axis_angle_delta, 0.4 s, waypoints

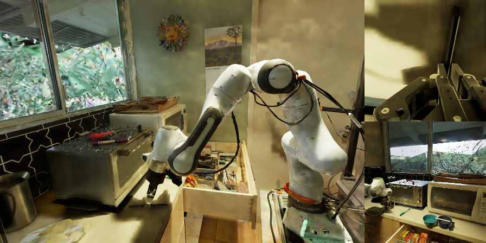R 597 205 15, 30 13 -95, -37 93 1, 15. Camera 203 765 517, 36 -90 -23, -93 -36 -4

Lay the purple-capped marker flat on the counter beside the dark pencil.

position: -0.5 -0.2 2.8; rotation: -0.97 -0.24 -0.01 0.4; gripper: 3.1
